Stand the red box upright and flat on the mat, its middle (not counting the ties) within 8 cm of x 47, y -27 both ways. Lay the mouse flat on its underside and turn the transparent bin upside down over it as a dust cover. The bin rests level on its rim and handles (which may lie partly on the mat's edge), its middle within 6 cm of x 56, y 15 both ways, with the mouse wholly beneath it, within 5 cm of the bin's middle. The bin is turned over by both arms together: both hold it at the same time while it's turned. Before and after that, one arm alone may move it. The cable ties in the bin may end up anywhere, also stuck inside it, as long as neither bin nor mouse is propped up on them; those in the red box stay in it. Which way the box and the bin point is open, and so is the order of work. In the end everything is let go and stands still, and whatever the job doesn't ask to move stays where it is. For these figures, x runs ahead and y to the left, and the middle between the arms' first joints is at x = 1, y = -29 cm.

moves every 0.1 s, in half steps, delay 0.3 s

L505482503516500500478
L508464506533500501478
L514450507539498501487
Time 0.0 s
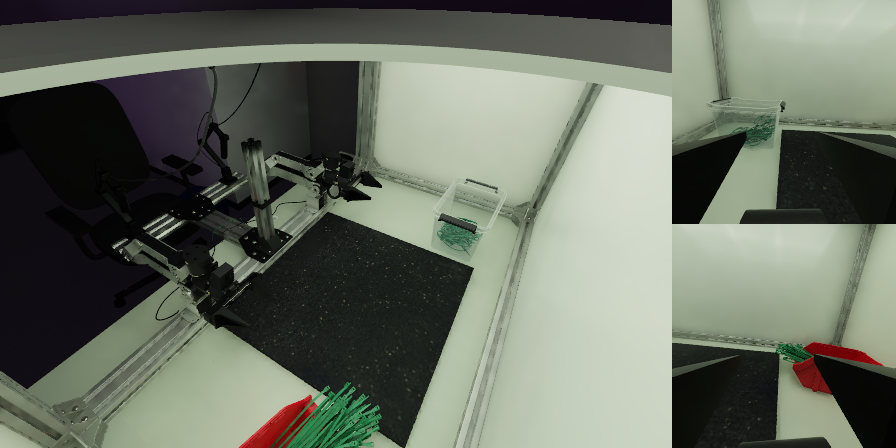C540 R457660359587506450451490413088 L534661484587505451451497413088

L518448506538500504500
L523454503538502506500
L528454504540502505500
L531456501540504505500
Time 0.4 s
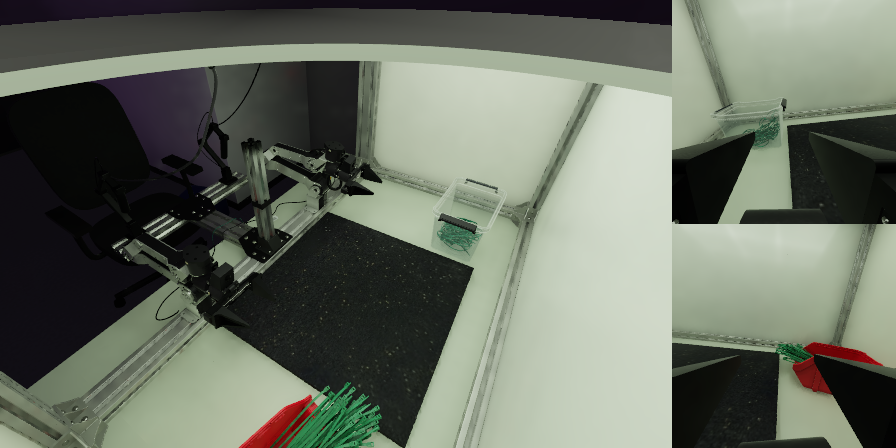C540 R457660359587506450451490413088 L535656485586515452450517415067

L534456498538504506500
L540460497539506508500
L542462497539506508500
L549468499537508508500
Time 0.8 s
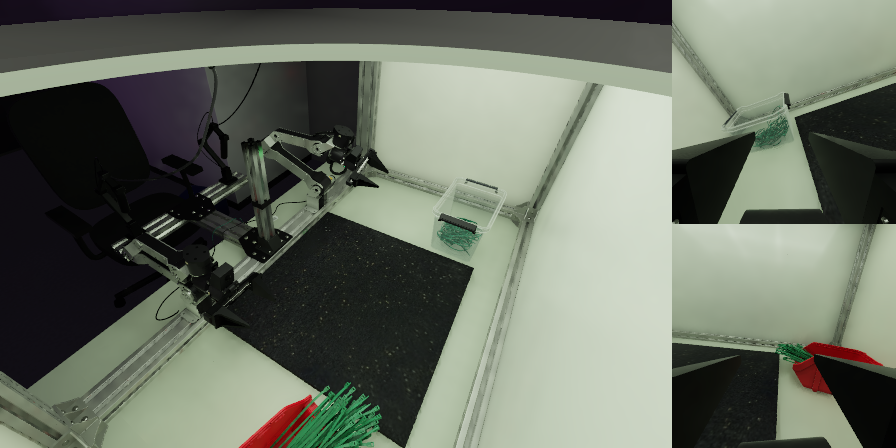C540 R457660359587506450451490413088 L539648486585530456447539425066

L553470498537510508500
L559476499537510510500
L561480497535512511500
L565486496534514513500
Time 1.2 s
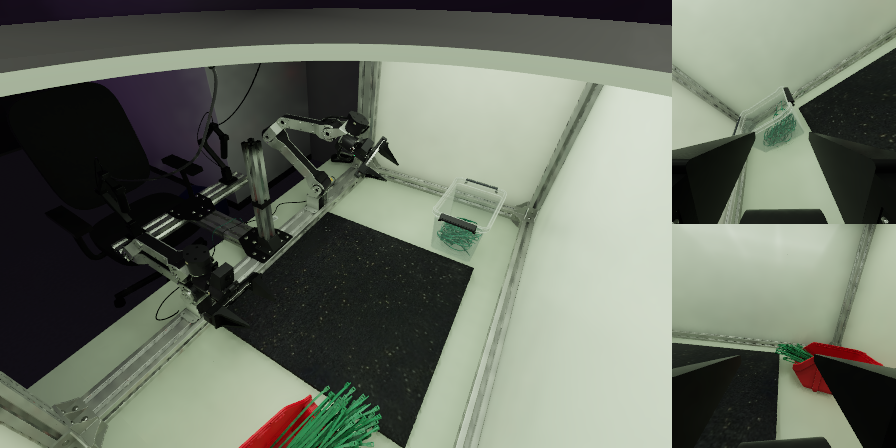C540 R457660359587506450451490413088 L547641485581544461441556442066

L567490497534516513500
L569496499534518513500
L572502502532518513500
L575510504530518514500
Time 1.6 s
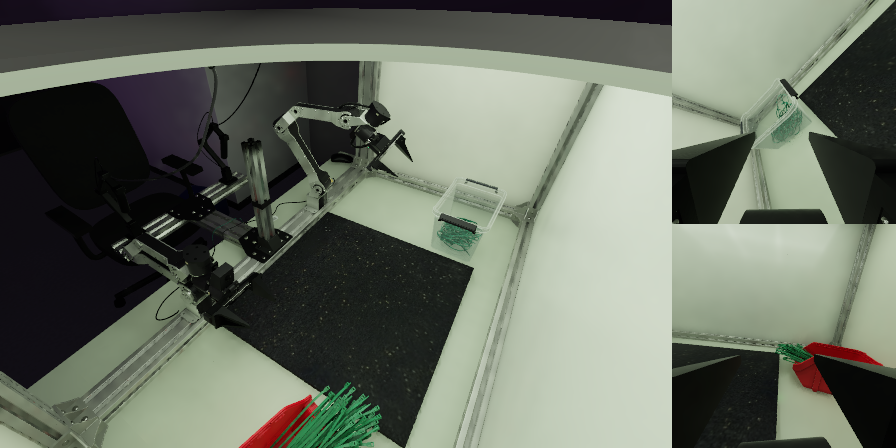C540 R457660359587506450451490413088 L557638485574559466432565464066

L577514505530520516500
L575524506528522516500
L577528507526522517500
L574538512526522517500
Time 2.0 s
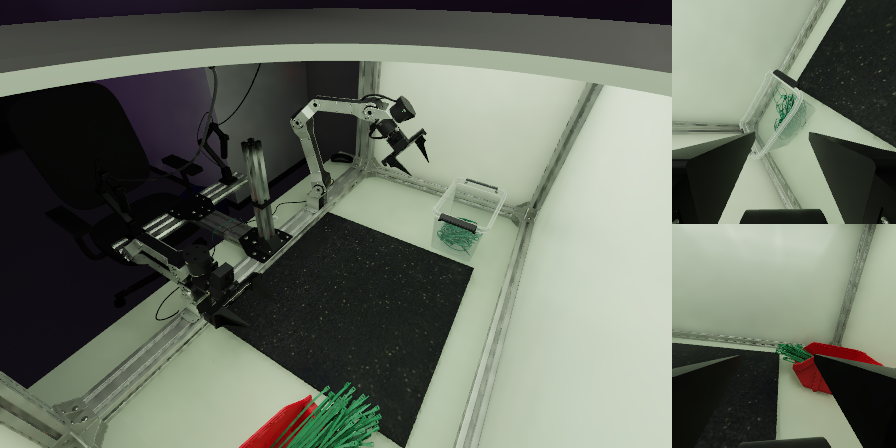C540 R457660359587506450451490413088 L569638485564571471424564491066

L575542514524524517500
L549530509513514511500
L545532510511512512500
L540534512513518511500
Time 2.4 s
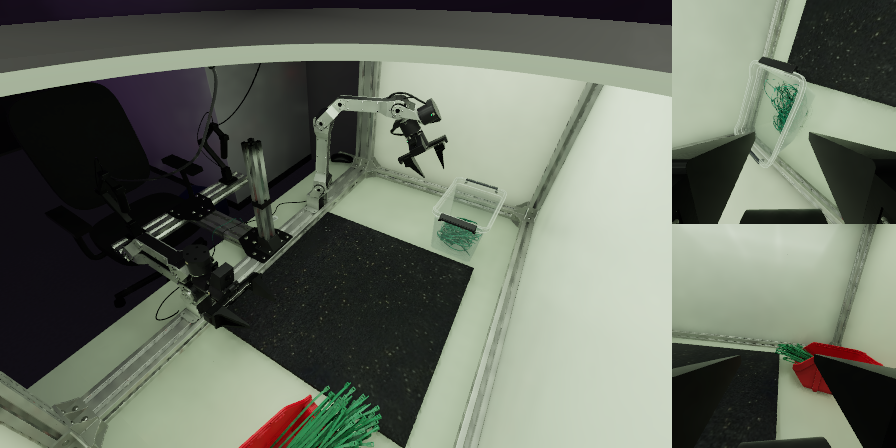C540 R457660359587506450451490413088 L582643486552582477419556517066

L546534514510516510500
L536538514509512512500
L527532512506510509500
L523524509506508507500
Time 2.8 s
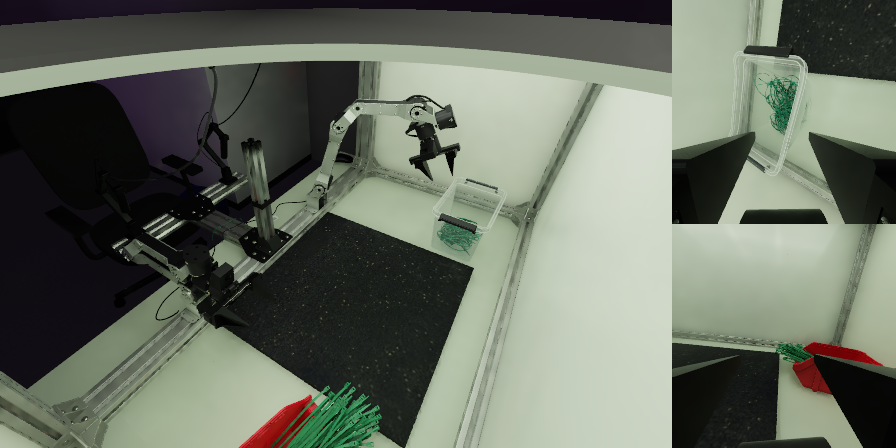C540 R457660359587506450451490413088 L590648488543588479419548533066

L517520511503506505500
L514516509503506503500
L512516510503504503500
L512514508503504503500
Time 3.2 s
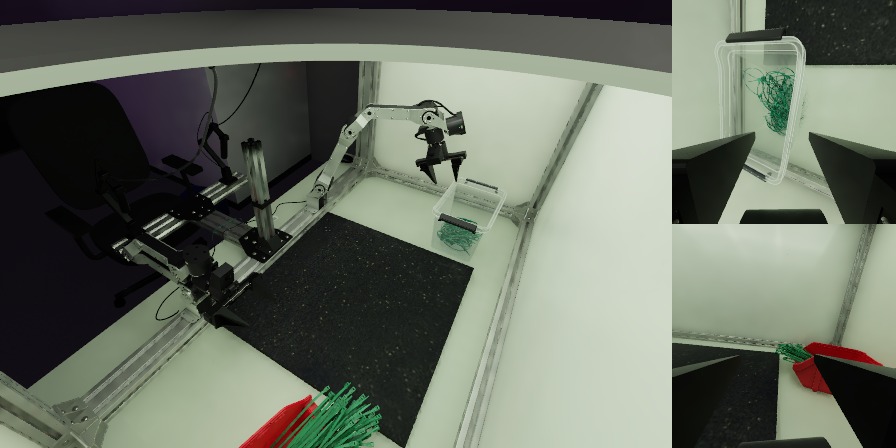C540 R457660359587506450451490413088 L595654489537591480419542541066

L512514508503504505500
L510514510
L508508506
L503504505
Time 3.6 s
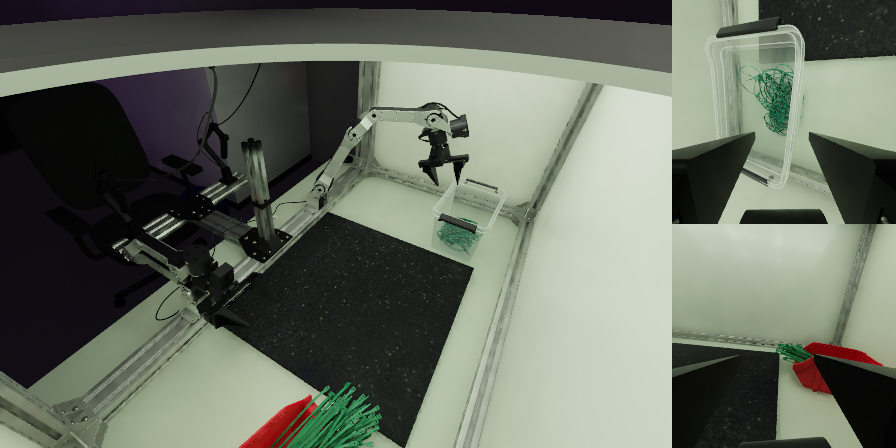C540 R457660359587506450451490413088 L596656490534592481420539546066

L503500505
L503500505
L503500505
L501500504
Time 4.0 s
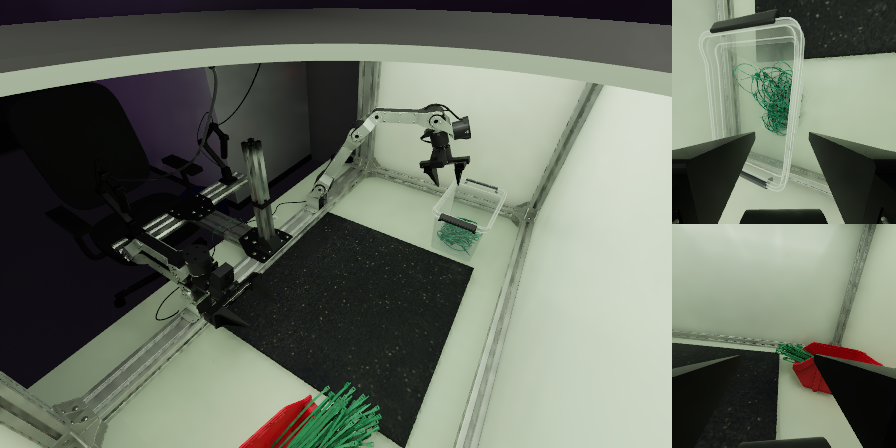C540 R457660359587506450451490413088 L597657491533593481420538546066

L501502504
L501502504
L501502504
L503500503
L503500503
L501502504
L501502504
L501500504
L501500504
L501500504
L501502504
L501502504
L501500504
L501500504
L501500504
L501500504
L503500503
L501502504
L501502504
L501522504503500505484
L501542504507500511484
L500554502507500515490
L500552502507498515500
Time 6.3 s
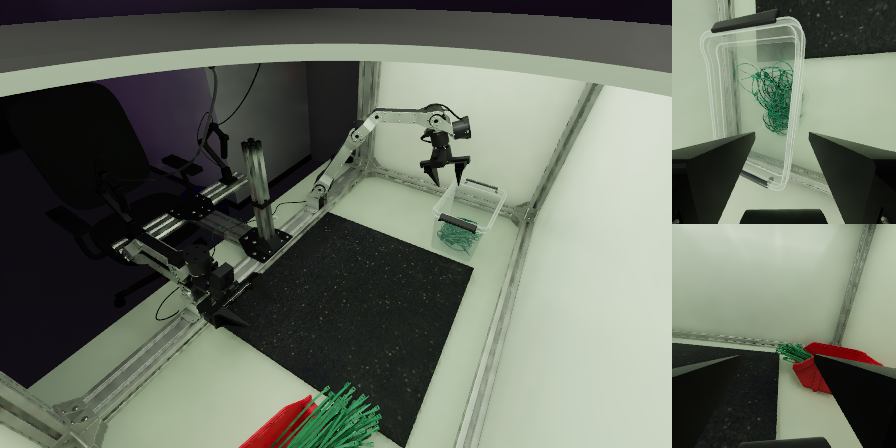C540 R457660359587506450451490413088 L598657491533593481420538546063

L500542500505498513500
L500522498502500508500
L500518498501500506500
L500516500503500503500
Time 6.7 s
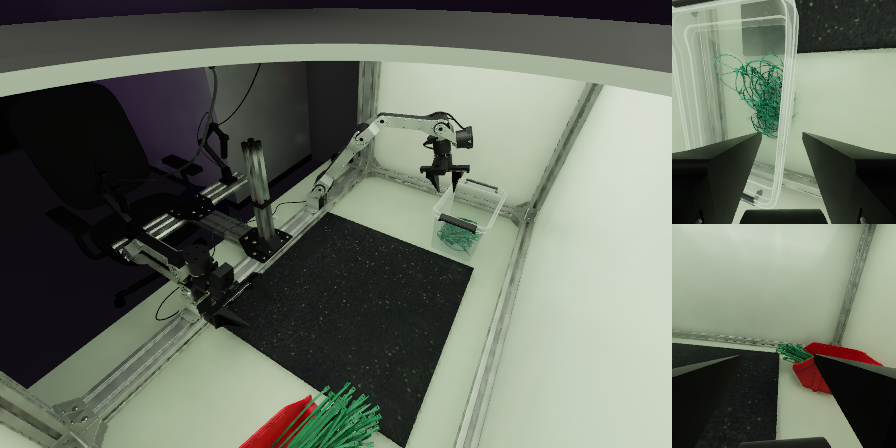C540 R457660359587506450451490413088 L598666492525596486417529547050

L502518500503498505500
L500520498503498505500
L500520498503498505500
L500518498501500506500
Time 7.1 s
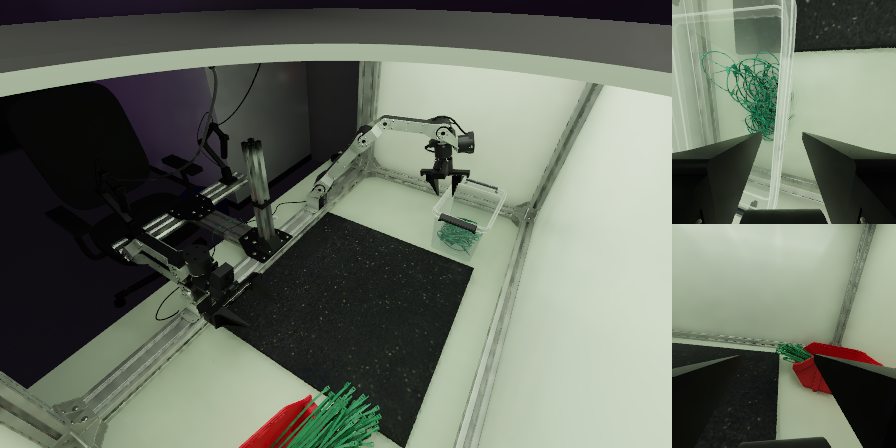C540 R457660359587506450451490413088 L597669492522597487416525548050

L500516498
L502510500500498502460
L502504500500498500460
L500502500500500500464
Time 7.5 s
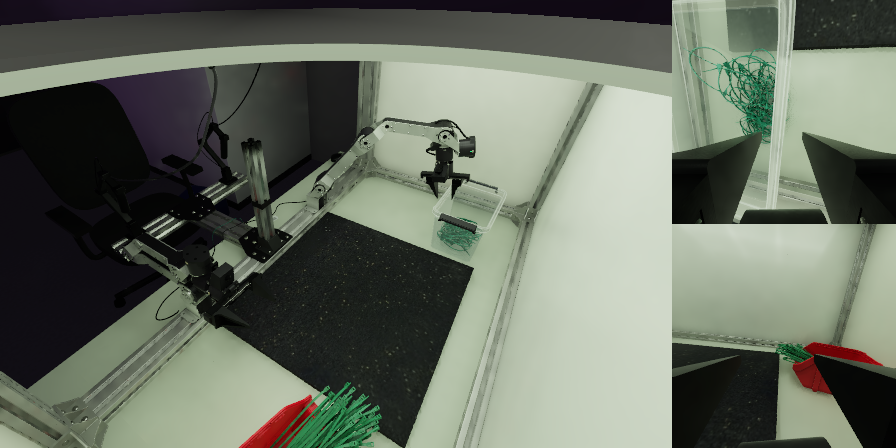C540 R457660359587506450451490413088 L597672492519598489415522548050

L498502500500500502483
L498502502500498502489
L497502503500498502489
L495504503501498504489
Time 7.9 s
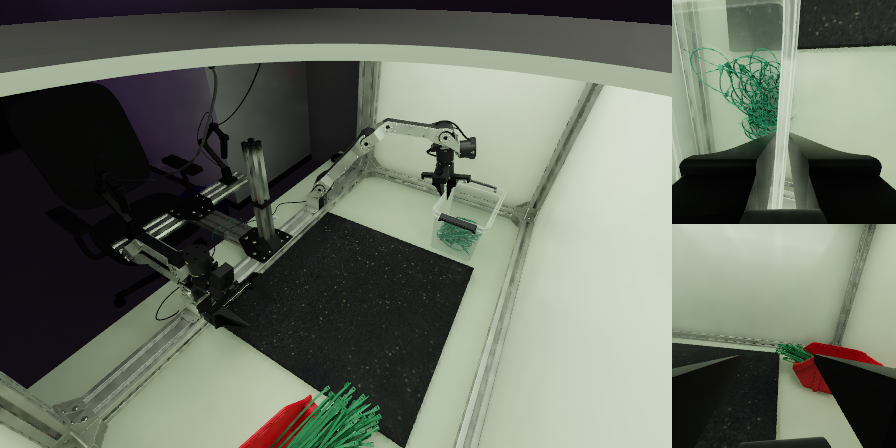C540 R457660359587506450451490413088 L598672491519597489416522549011

L497502503
L497504503
L495504503
L495504503
L495504503
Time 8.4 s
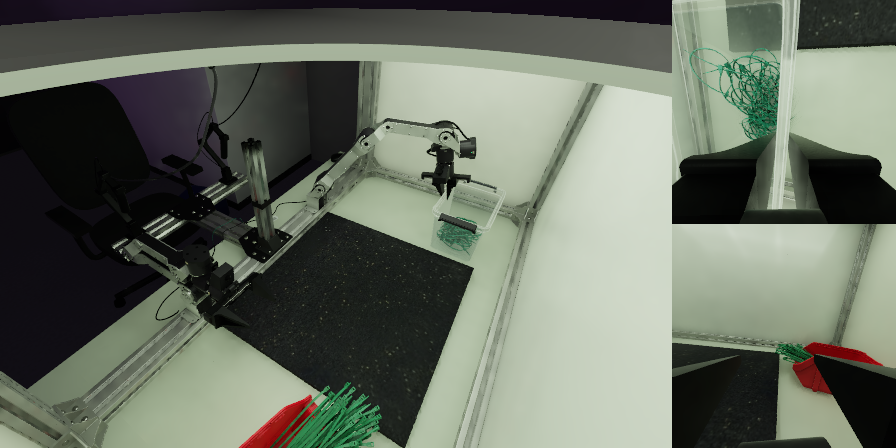C540 R457660359587506450451490413088 L598672491519597489416522549011

L495504503
L495504503
L497504503
L497504503
L495504503
L495504503
L497504503
L497504503
L497504503
L497504503
L497502503
L497502503
L497504503
L495504503
L495504503
L497504503
L497502503
L497504503
L497504503
L497504503
L470476496497498497490
L444448490494498491490
L430438479494498491490
L434438470493500489491
L457442465494500483491
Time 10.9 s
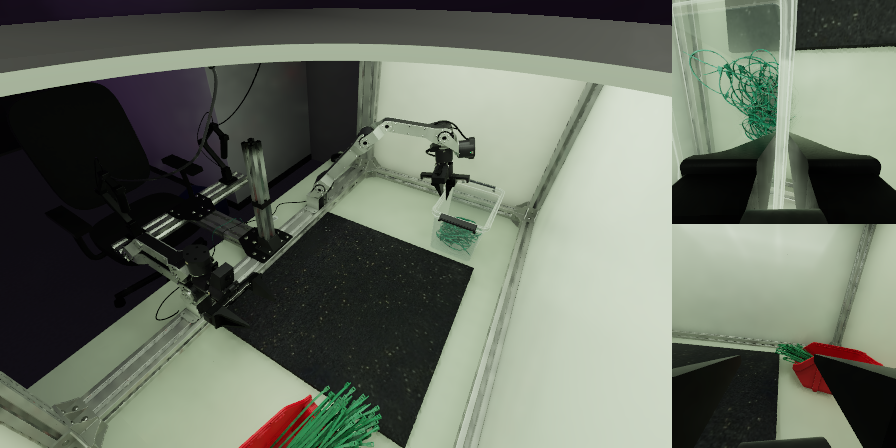C540 R457660359587506450451490413088 L595672491519597489415522548011

L459456462494500483491
L455468457495498487491
L446476451496498491491
L466476460496502491491
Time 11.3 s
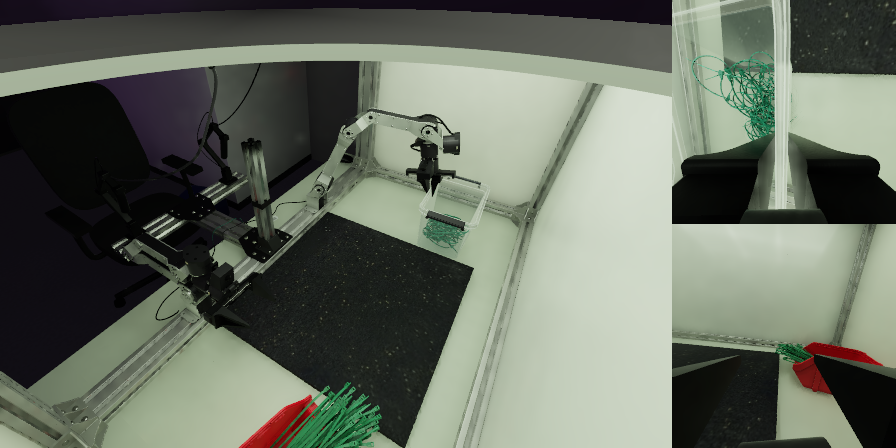C540 R457660359587506450451490413088 L582666487520597488415523547010

L469476462495502489491
L462476457495498487491
L450476452495498489491
L466476458493502489491
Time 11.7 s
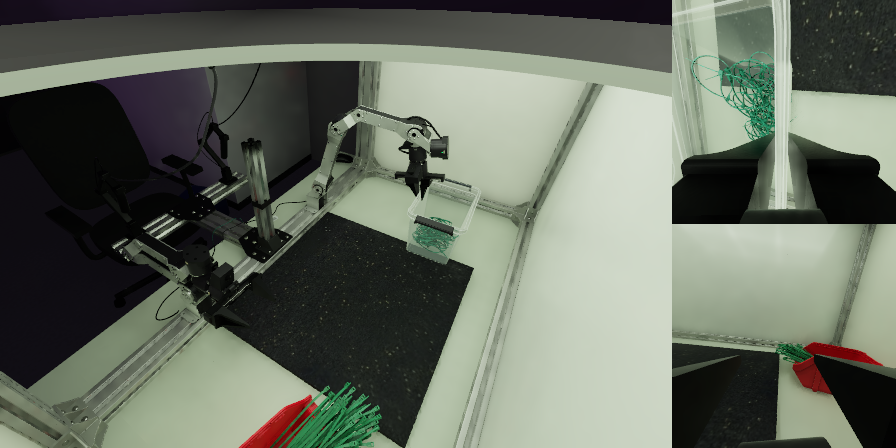C540 R457660359587506450451490413088 L571665480520597488414523547010

L468476460493500489491
L464478457493496489491
L450478450493498489491
L466478457492502492491
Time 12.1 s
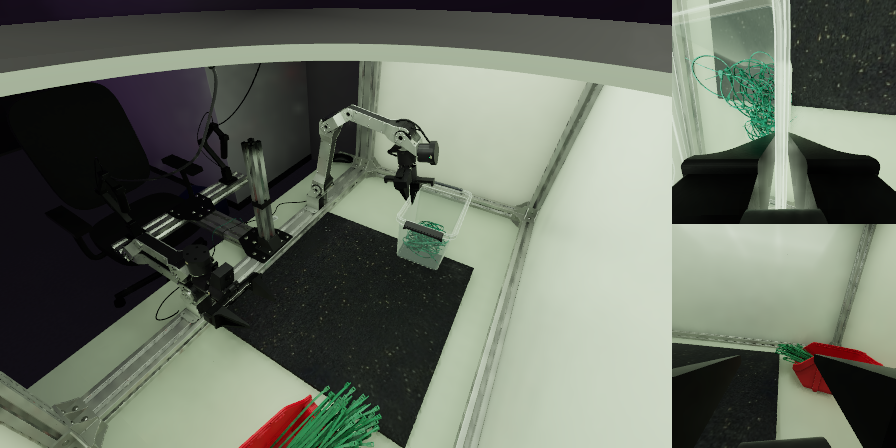C540 R457660359587506450451490413088 L562665473520597489414523546010

L468478460493502489491
L464480457495498489491
L449480448494500491491
L463480455492502494491
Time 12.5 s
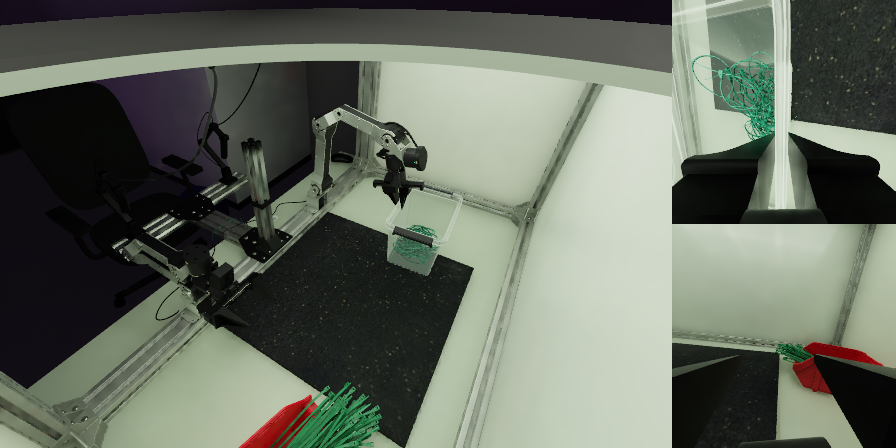C540 R457660359587506450451490413088 L552665466521597489414524544010

L465480461492500494491
L460480458494496491491
L445480449494500491491
L462482457492504494491
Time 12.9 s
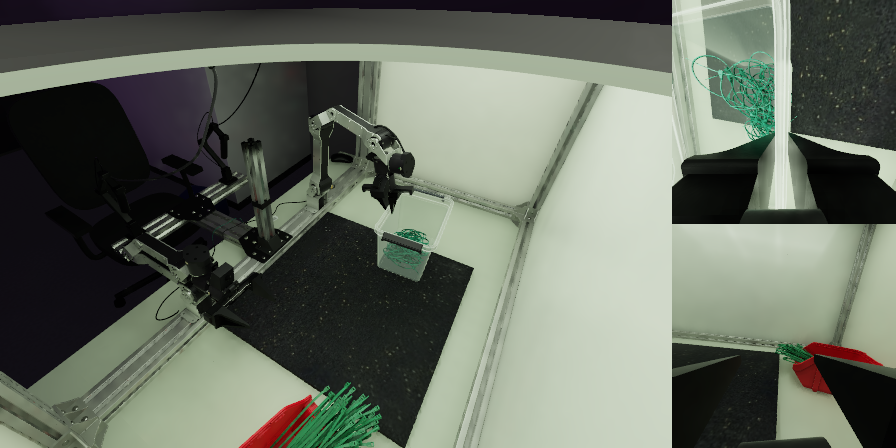C540 R457660359587506450451490413088 L543664460522597490413524544010

L466482460492500494491
L460482458494496493491
L445482447494500493491
L461482453492502494491
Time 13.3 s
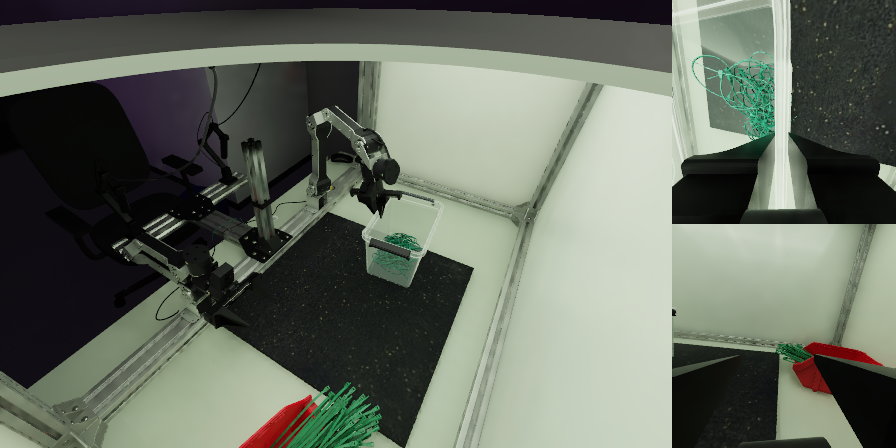C540 R457660359587506450451490413088 L533664453523597490413525543010

L468482456492500494491
L461482453492496494491
L446484444492498494491
L461484453491502496491
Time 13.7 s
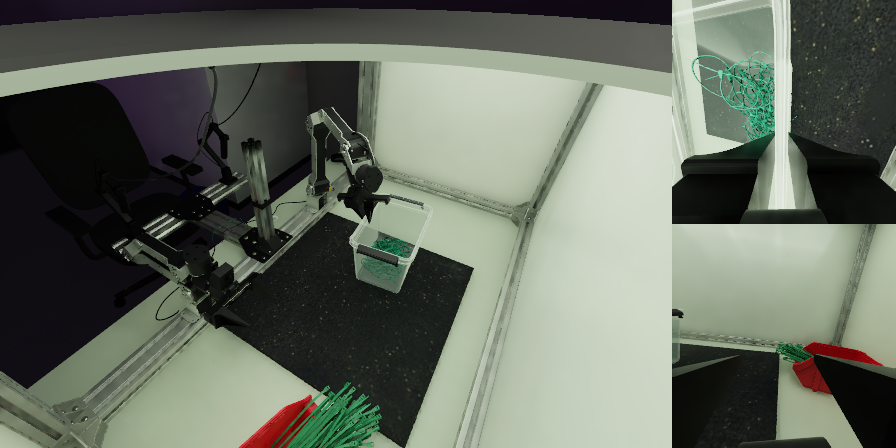C540 R457660359587506450451490413088 L523664447523597491413525542010

L466484457493502495491
L459484454493496495491
L444484445492498494491
L459484454493502495491
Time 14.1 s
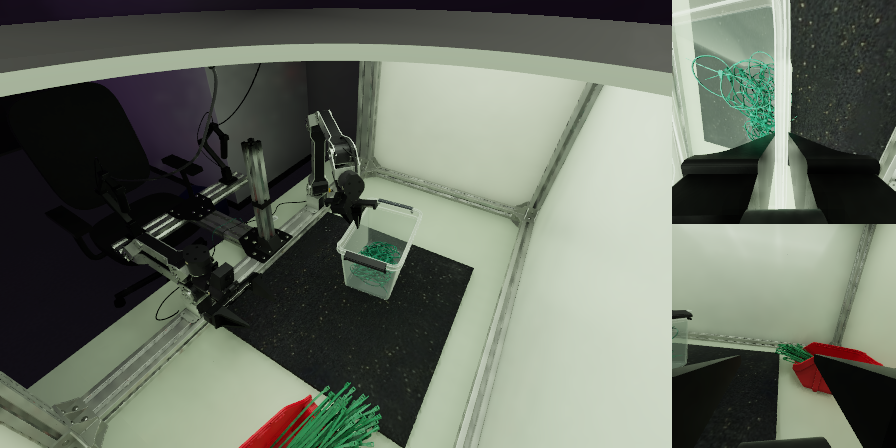C540 R457660359587506450451490413088 L514664440524597491412525541010

L464486457493500495491
L464488457493496495491
L459488454493500495491
L466488460493502497491
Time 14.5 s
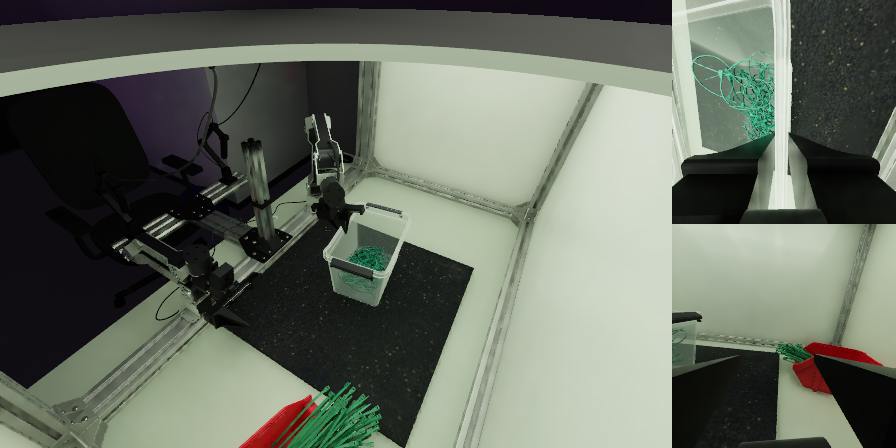C540 R457660359587506450451490413088 L505664433524597492412526539010

L484498473494500499491
L493506479496498501491
L494510481495498503491
L496502484494498501491
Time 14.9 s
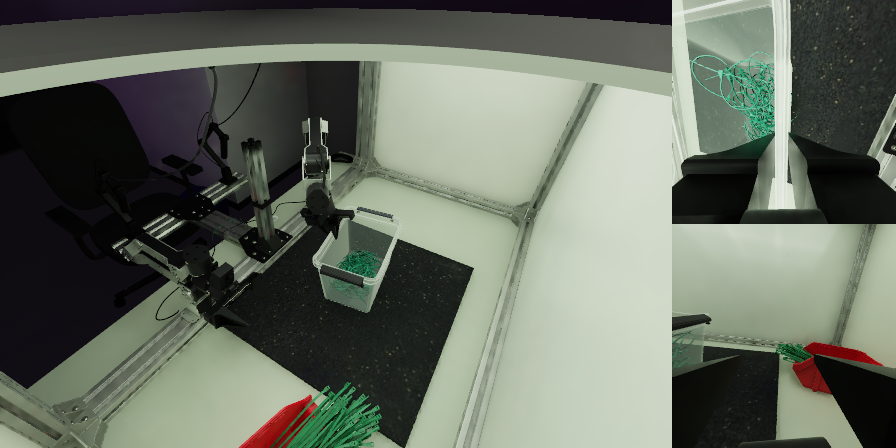C540 R457660359587506450451490413088 L497664428525597492412526539010

L501500485494498499491
L504502489494498499491
L504506489494500499491
L505508493496500501491
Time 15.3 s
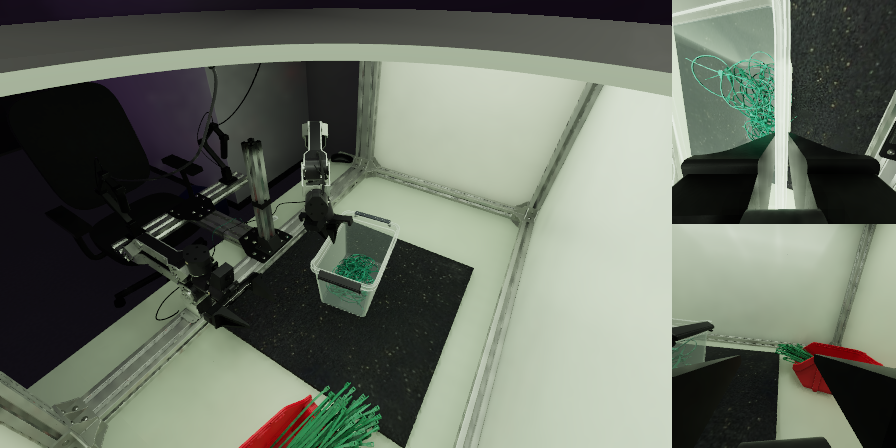C540 R457660359587506450451490413088 L496667427522597494411523539010

L503512495498500502491
L501512496
L501508496498500502531
L502504498498500502531
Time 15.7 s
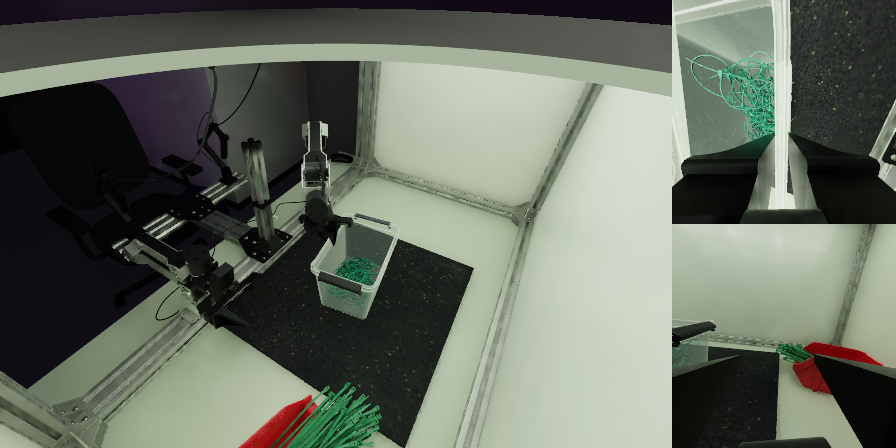C540 R457660359587506450451490413088 L496668426522597492411524538010

L502502498498500502523
L503502497498500500505
L503500497
hold
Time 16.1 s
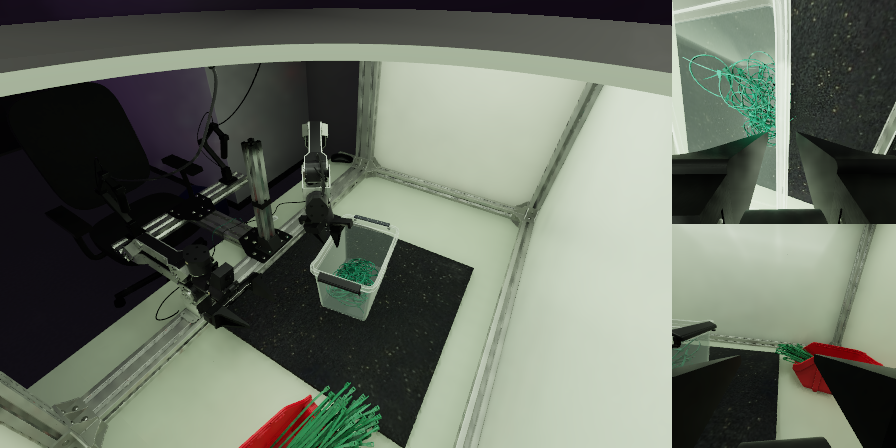C540 R457660359587506450451490413088 L496669425521597491411523538037

hold
hold
hold
hold
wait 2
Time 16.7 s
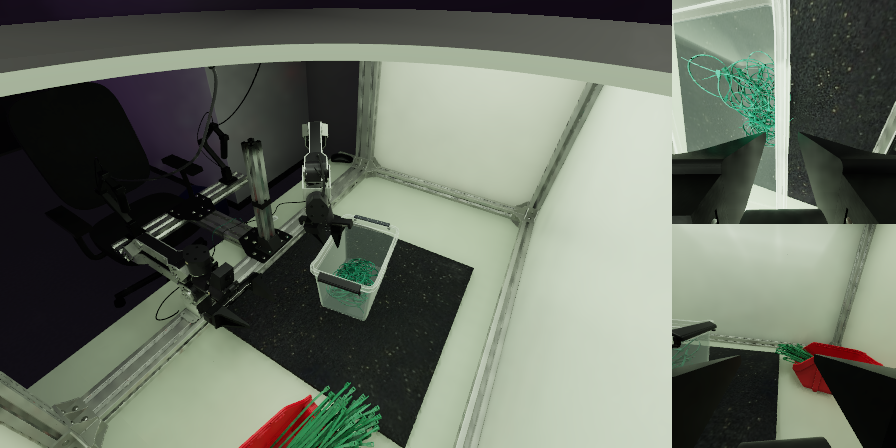C540 R457660359587506450451490413088 L496669425521597491411523538039

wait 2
L495454503495498489500
L489408507491498477500
L496398509485492481540
L509416512483486487540
L539454528487474497535
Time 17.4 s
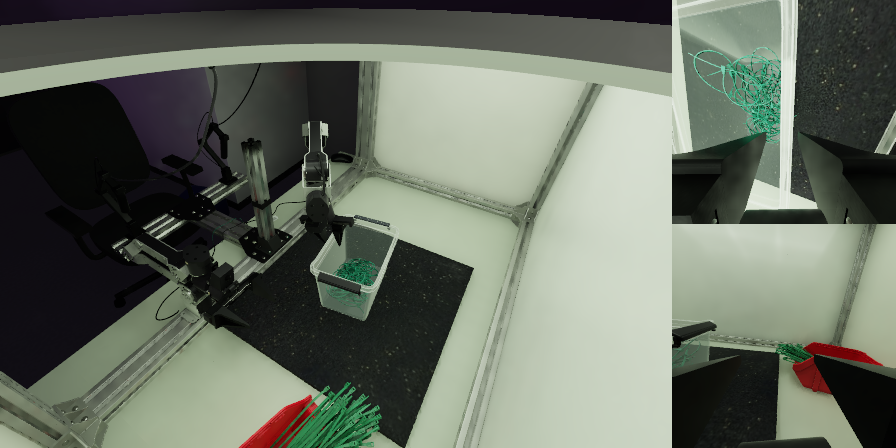C540 R457660359587506450451490413088 L497666426526596492411527537039

L555478537486466503516
L564492545487460507506
L560494546487460507500
L556494549487460505500
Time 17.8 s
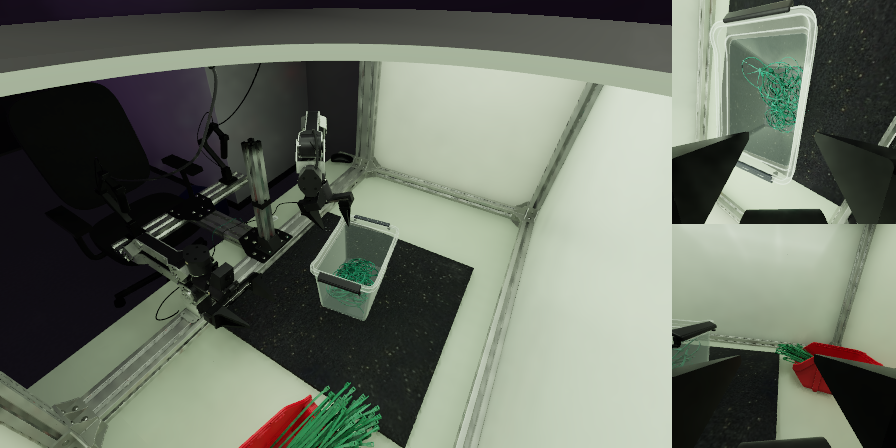C540 R457660359587506450451490413088 L500652429534593486410537523084

L554494549485462505500
L549496553485462505500
L547496553485460505500
L543498554485460505500
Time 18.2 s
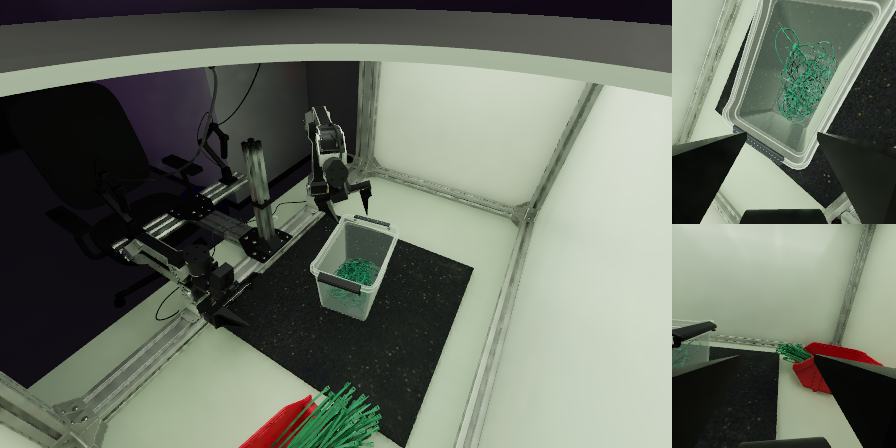C540 R457660359587506450451490413088 L512652438534593487406534495087

L543498556486462503500
L538500559486462503500
L536500558484460504500
L532502558484460504500
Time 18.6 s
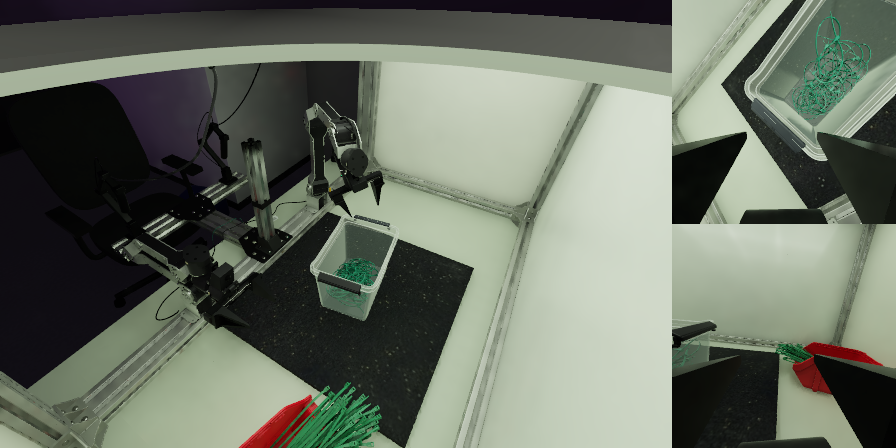C540 R457660359587506450451490413088 L521652447535593487410529468087

L530502559484462504500
L526502560484462502500
L524502560484460502500
L518504560484462502500
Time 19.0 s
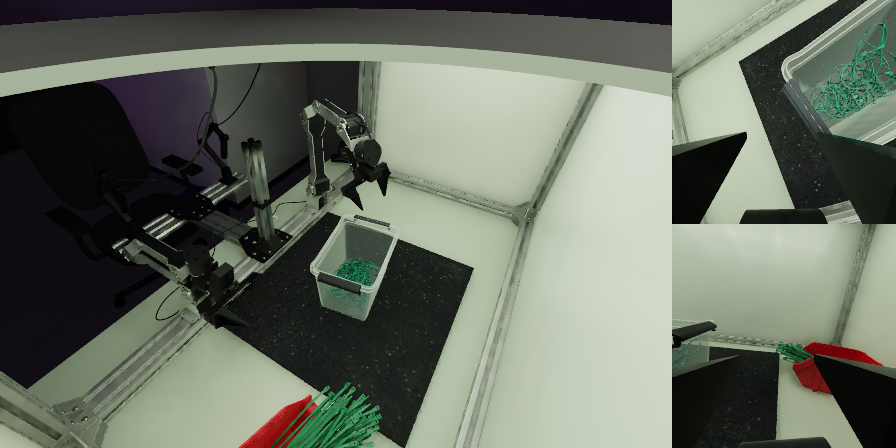C540 R457660359587506450451490413088 L528652458536593487421523443087

L518506560486462501500
L514508562485462499500
L512508563485460499500
L512510569485460499500
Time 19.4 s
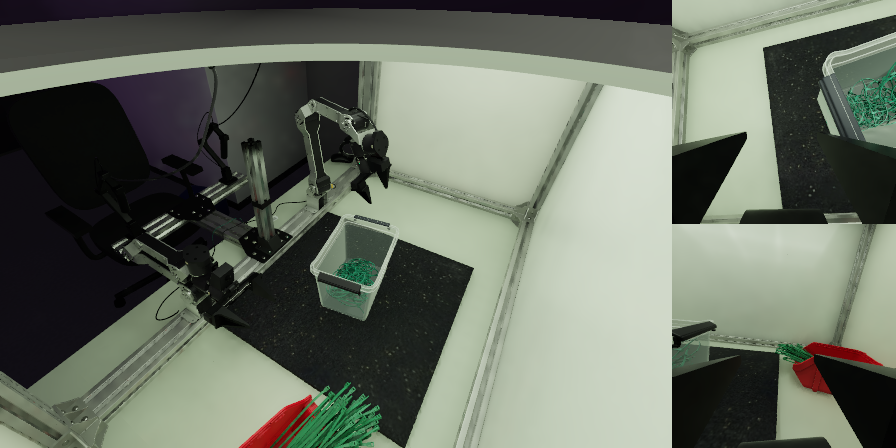C540 R457660359587506450451490413088 L533653469538592488439515422087

L514512573487460497500
L515512577489462496500
L515512575491464498500
L512508555493474497500
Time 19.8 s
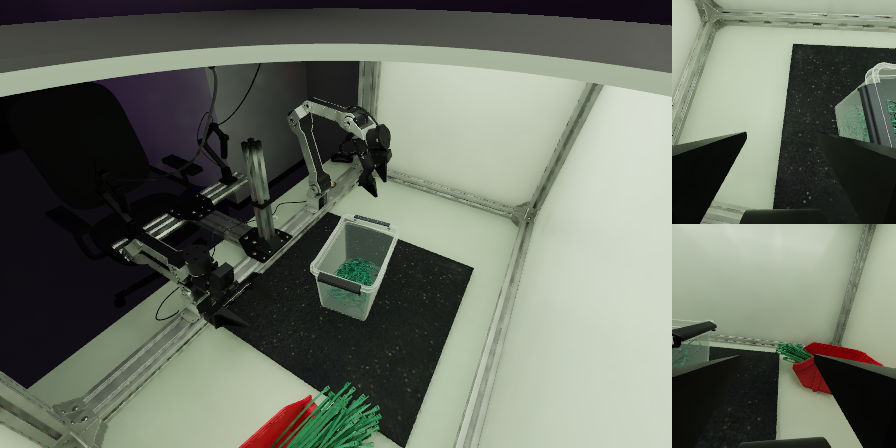C540 R457660359587506450451490413088 L537655482542590490461507408087

L512510553495474497500
L514512562493472497500
L514512560496474499500
L514512562498474498500
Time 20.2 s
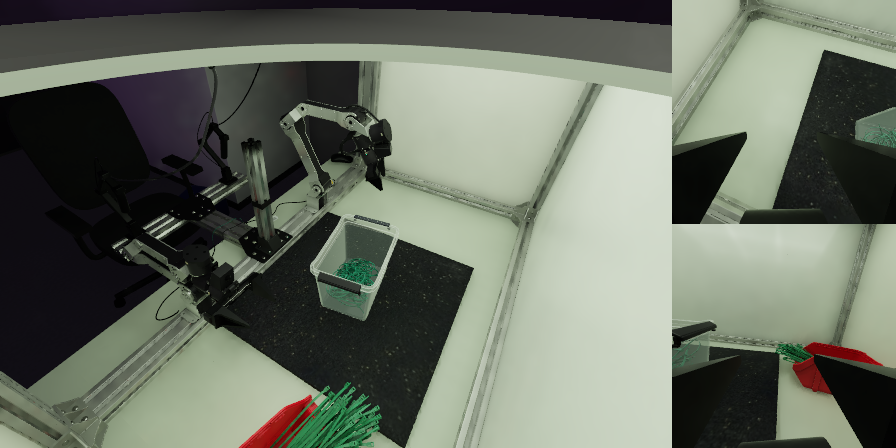C540 R457660359587506450451490413088 L540657494545589495482503402087

L517512566497474497500
L517514568497472497500
L510514570497472497500
L502514573498474498500
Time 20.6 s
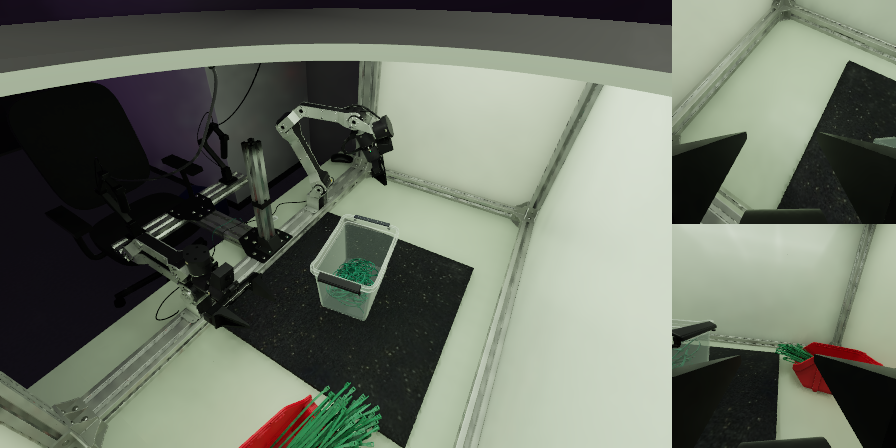C540 R457660359587506450451490413088 L543659506547588500499501400087

L497514579500472498500
L498508548500482498500
L492508545500484498500
L488510558499480496500
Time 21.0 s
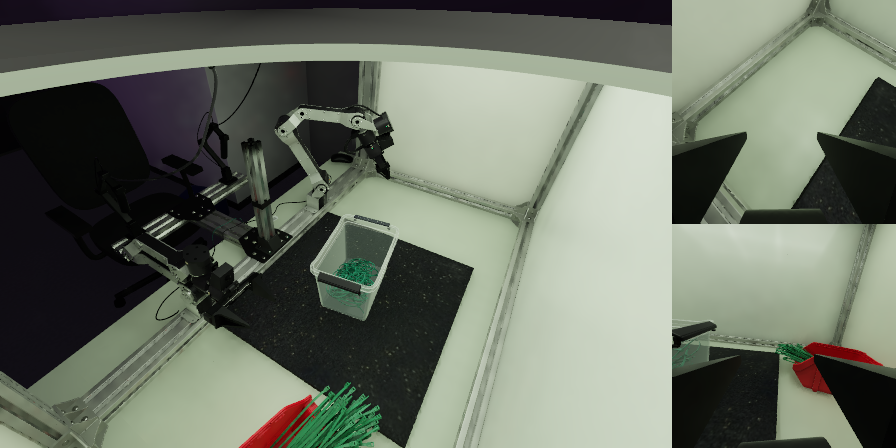C540 R457660359587506450451490413088 L545662520548587508518499402087

L482514576501472496500
L486510548500482498500
L483508545500482498500
L478508556501478496500
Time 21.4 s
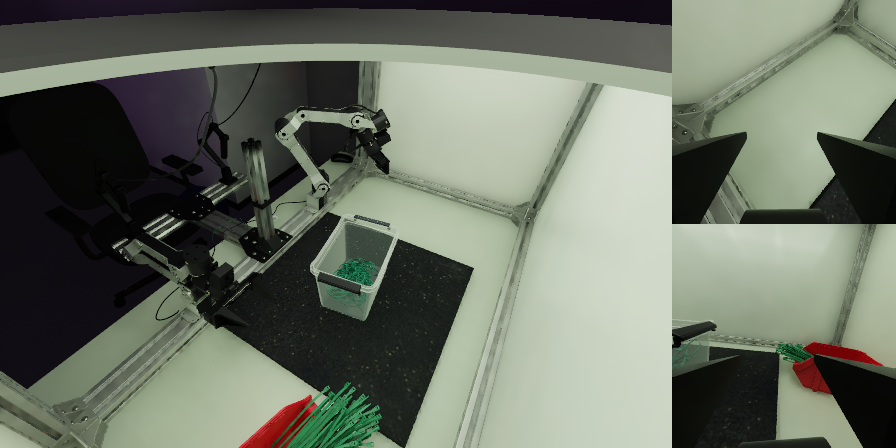C540 R457660359587506450451490413088 L544664531548586515531499405087

L471512570501472496500
L479510544502482498500
L477508542502484498500
L469510552501480496500
